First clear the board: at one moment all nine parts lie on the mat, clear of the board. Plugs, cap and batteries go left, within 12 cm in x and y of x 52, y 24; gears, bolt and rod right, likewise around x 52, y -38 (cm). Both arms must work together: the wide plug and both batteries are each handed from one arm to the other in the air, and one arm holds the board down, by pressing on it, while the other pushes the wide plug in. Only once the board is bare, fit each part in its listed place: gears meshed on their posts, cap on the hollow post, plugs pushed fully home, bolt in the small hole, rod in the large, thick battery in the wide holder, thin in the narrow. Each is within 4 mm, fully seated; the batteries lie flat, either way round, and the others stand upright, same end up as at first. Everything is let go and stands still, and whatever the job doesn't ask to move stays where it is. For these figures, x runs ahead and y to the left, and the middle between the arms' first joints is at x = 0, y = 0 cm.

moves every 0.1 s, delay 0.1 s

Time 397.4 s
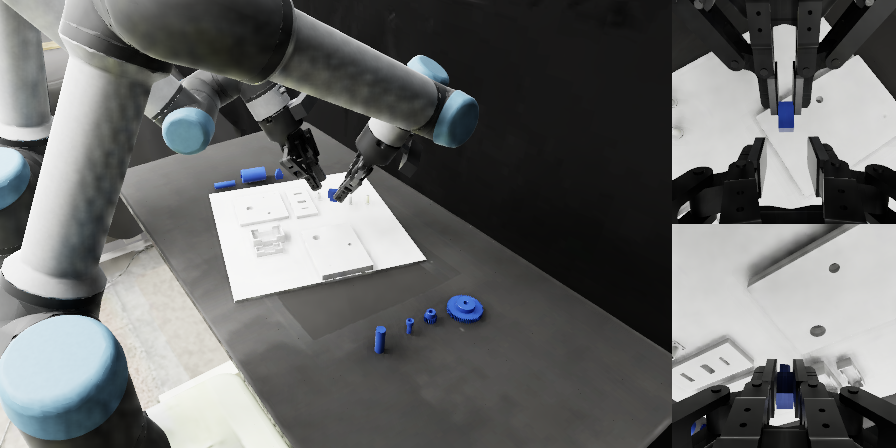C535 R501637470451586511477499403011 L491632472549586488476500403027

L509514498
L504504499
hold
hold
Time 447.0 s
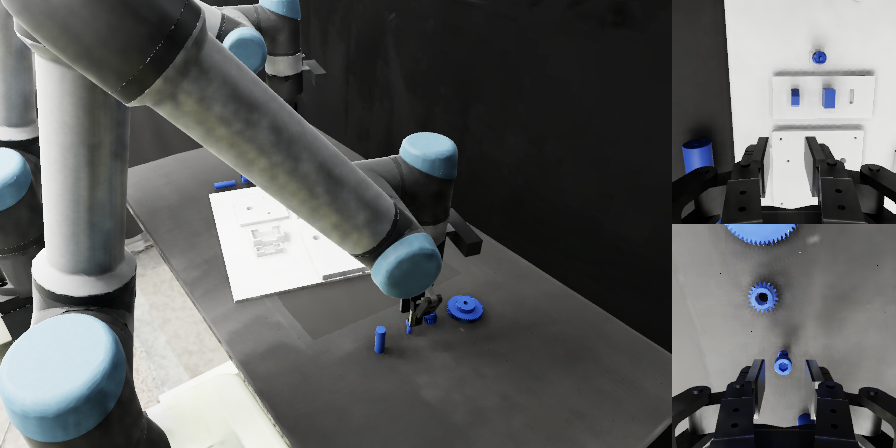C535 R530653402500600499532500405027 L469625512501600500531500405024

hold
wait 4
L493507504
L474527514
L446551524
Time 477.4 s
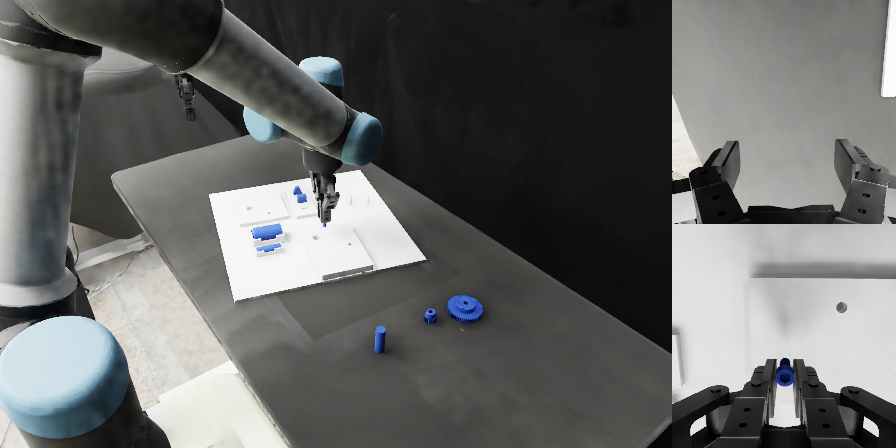C535 R483648474501600500532500405011 L411624540501600500531500405060

R420515553
R446511531
R475507512
R494504502
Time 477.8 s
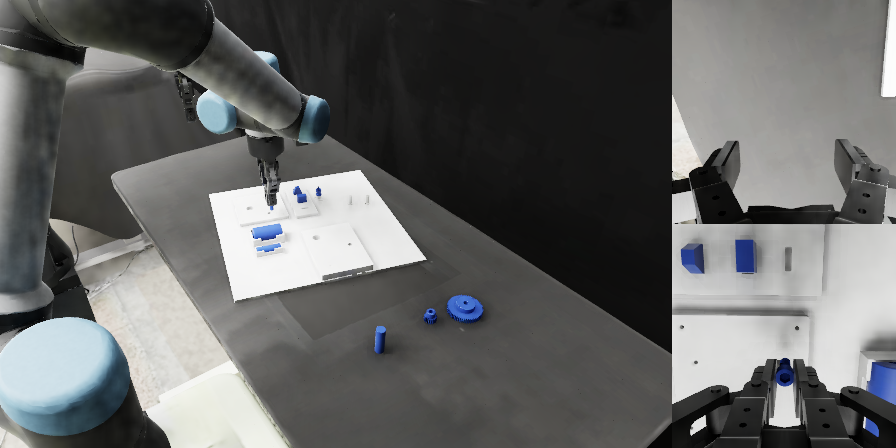C535 R461651489500600500532500405011 L411624540501600500531500405060

R499503499
R499503499
R500503500
R500502500
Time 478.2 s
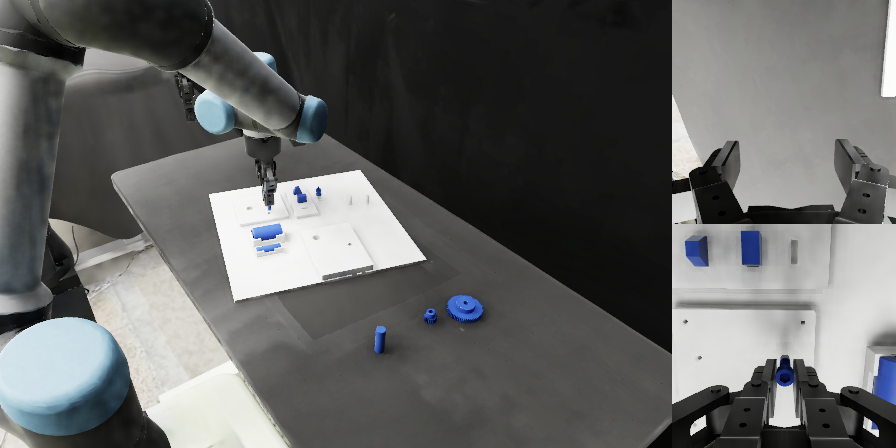C535 R461652488500600500532500405011 L411624540501600500531500405060

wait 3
R500501500
R499502499
R499503499
R499502499
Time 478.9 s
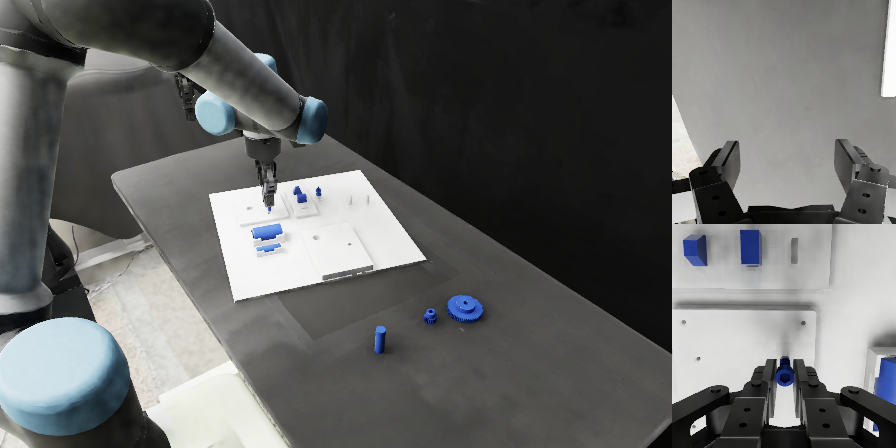C535 R461653488500600499532499405011 L411624540501600500531500405060

R500502500
R500502500
R500503500
R500503500
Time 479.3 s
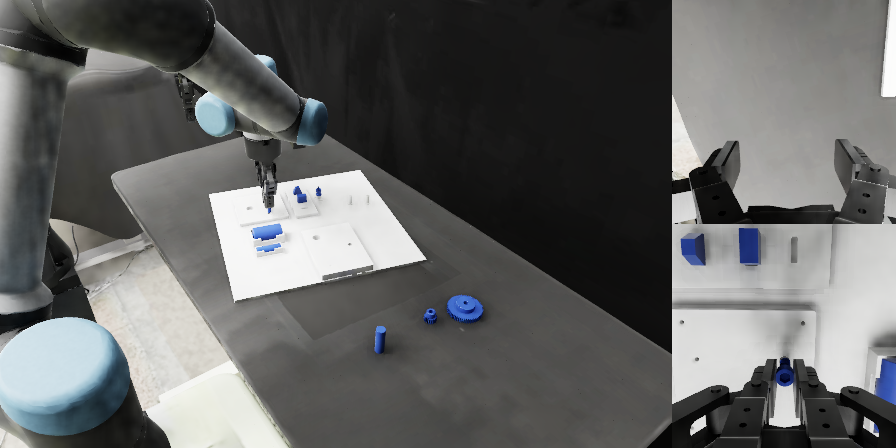C535 R461653488500600499532499405011 L411624540501600500531500405060

R500502500
R499502499
R499502499
R500502499
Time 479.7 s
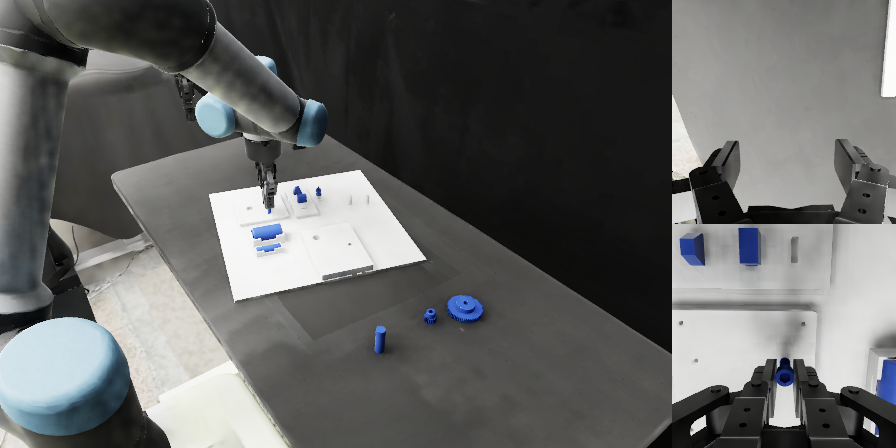C535 R461654488500600499532499405011 L411624540501600500531500405060

R500502500
hold
R500502500
R500503500
R500504500
R499504500
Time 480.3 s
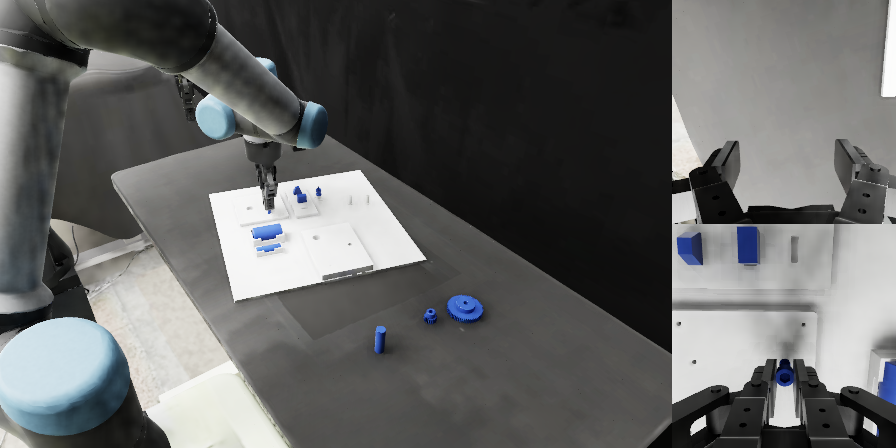C535 R461655488500600500532500405011 L411624540501600500531500405060

R500502499
R500502499
R500502499
R500502500
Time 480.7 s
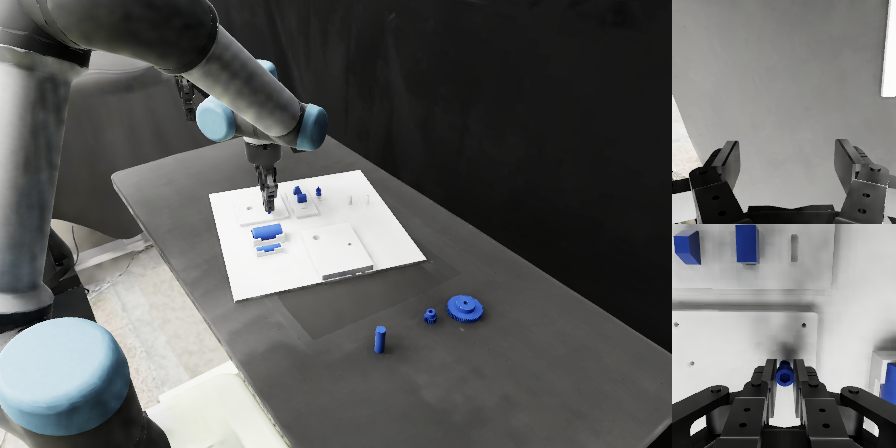C535 R461656488500600500532500405011 L411624540501600500531500405060

hold
R500502500
hold
R500502500
R500502499
R500502499
R500500500
hold
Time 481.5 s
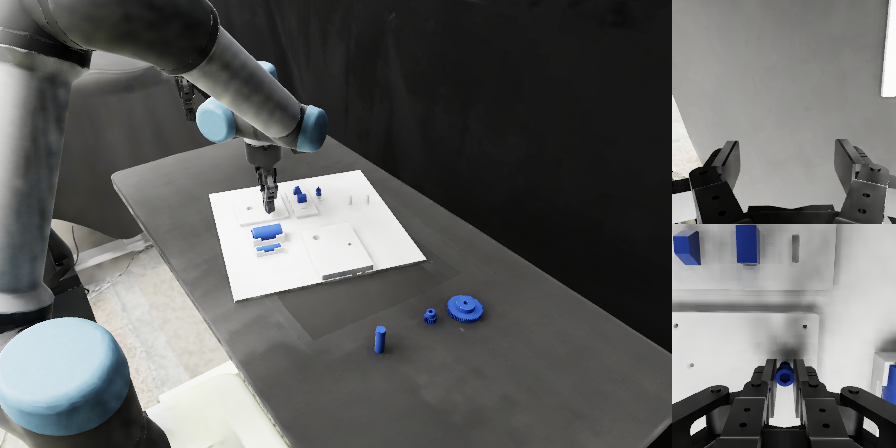C535 R461656488500600500532500405011 L411624540501600500531500405060

hold
hold
hold
R500500500500500500514
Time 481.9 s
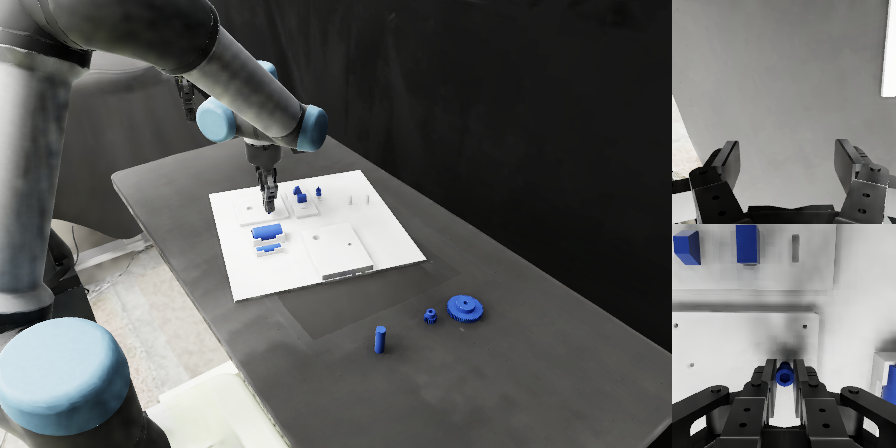C535 R461656488500600500532500405011 L411624540501600500531500405060

R500500500500500500513
R500500500500500500513
R500500500500500500505
R500497500
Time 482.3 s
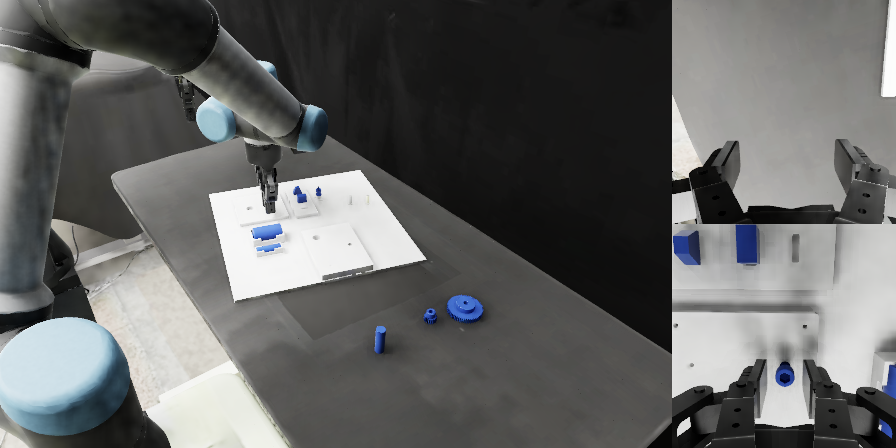C535 R461656488500600499532499405024 L411624540501600500531500405060

R500495500
R500489500
R500484501
R506474493501500500508
